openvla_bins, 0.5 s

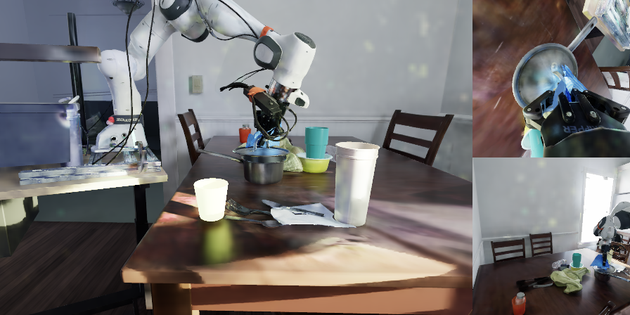R 82 -57 924, -31 78 55, -55 -62 56, 18. Camera 296, 0 -97 -23

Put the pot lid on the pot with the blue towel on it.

129 138 129 129 127 127 0
